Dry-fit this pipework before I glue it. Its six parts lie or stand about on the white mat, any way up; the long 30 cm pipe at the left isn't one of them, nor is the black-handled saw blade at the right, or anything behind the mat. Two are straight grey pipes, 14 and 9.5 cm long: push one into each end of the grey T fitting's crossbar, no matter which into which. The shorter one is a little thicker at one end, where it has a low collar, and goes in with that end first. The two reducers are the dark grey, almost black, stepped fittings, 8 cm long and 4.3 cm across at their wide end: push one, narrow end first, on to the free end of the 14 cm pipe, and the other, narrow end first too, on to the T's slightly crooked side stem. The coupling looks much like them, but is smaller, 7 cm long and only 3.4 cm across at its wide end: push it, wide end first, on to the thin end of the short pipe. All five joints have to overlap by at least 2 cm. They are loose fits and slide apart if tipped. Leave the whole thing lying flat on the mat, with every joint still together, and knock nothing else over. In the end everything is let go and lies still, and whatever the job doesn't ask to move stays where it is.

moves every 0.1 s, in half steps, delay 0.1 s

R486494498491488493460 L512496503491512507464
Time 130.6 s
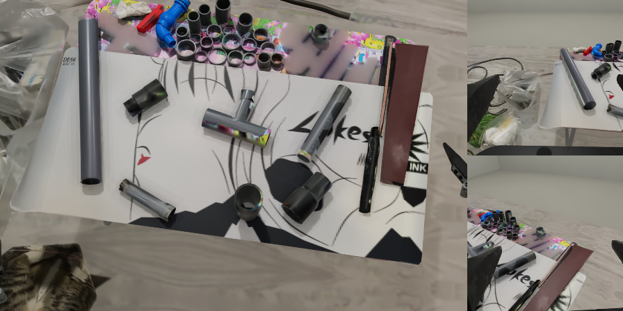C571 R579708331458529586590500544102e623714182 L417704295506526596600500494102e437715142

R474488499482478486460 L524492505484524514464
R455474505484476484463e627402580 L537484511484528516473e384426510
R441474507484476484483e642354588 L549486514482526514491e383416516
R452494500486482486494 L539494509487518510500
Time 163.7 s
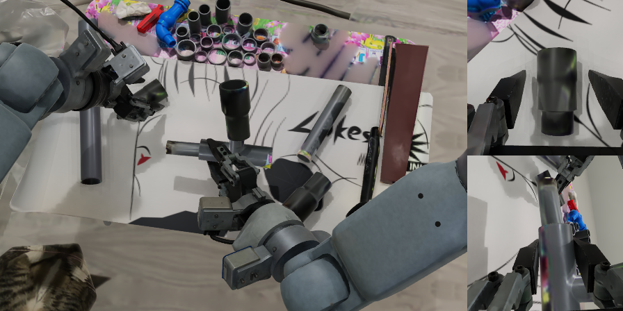C571 R491745336453542578507414550033e580646306 L469760366545583532558500419058e411657263

L498506502500500504460
L496504502500500502460
L500500500500500500460
L500500498500500500470
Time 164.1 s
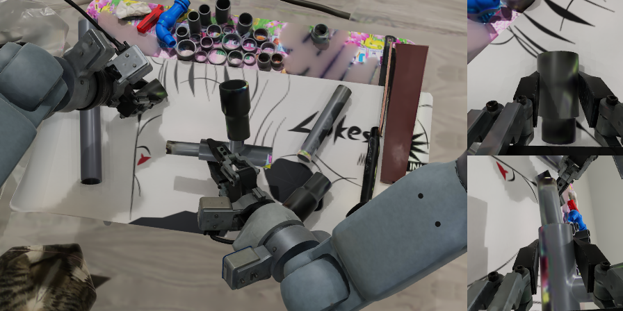C571 R491745336453542578507414550033e580646306 L469761366544583532558500419031e413656264

L500502498500500500470
L500502498498500500470
L498488498
L498474500
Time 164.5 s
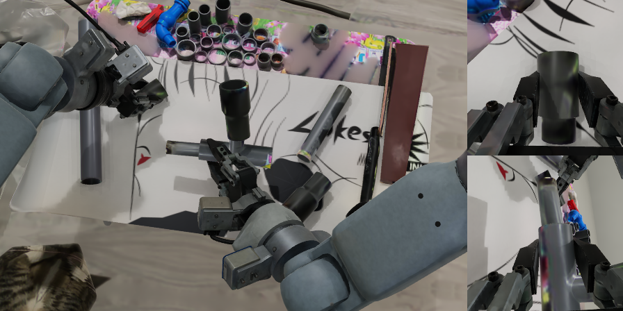C571 R491745336453542578507414550033e580646306 L469761366544584532558500419031e413656264

L502444500
L502426500
L504446502
L506478503
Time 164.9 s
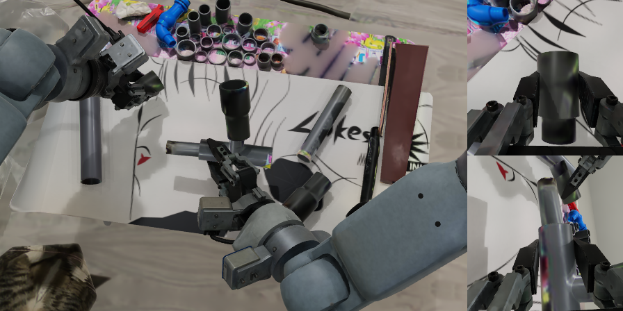C571 R491745336453542578507414550033e580646306 L468751366544584532559500419031e411651263

L504502497
L502502496
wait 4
R498500498490494501490 L497488490499512508490
R498500496477490503490 L494474479496522514490
R502494502475488503490 L490470463498526516490
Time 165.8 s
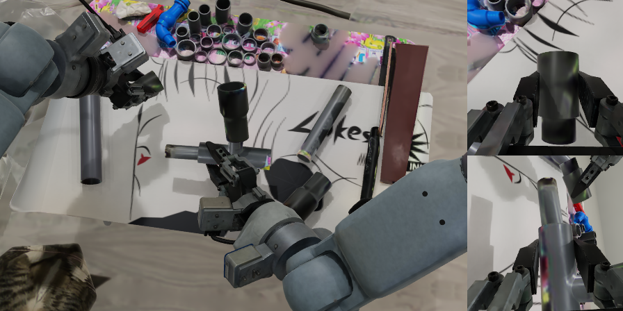C571 R491746335451546574506417556033e582643305 L469749364543586528554500416031e411648263

R502494500478488501490 L484480448498526516490
R504494500480490502490 L482494431496522514490
R502494498482490502490 L487498428497520512490
R502496500486492500490 L489498440497516510490
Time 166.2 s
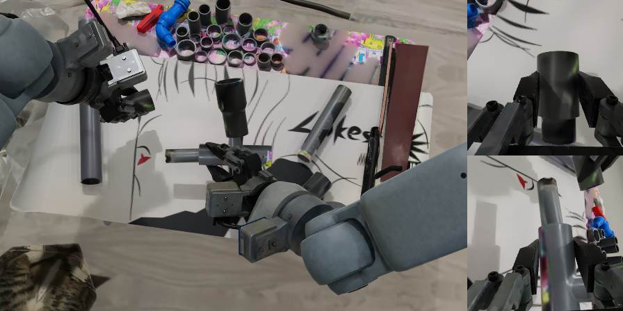C571 R491746334444557560502428570033e589633302 L465746353538590519539503408031e410641260

R502496502486492500490 L493498441495514507490
R500498500482492500490 L494496433495516507490
R502496504486494498490 L493498441497514508490
R501496506488494499490 L504498450497512508490
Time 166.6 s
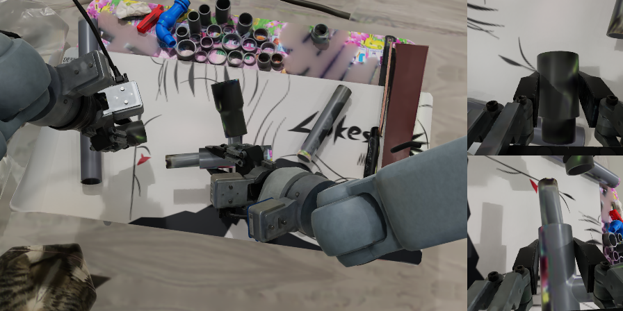C571 R491746333441564549497437578033e593628299 L463746340534593513529502404031e406636256

R502498502488494499490 L512498455497510506490
R503498504490496499490 L511496461497510506490
R502498502492496501490 L506498468497508506490
R502500502494496501490 L505498476498508504490
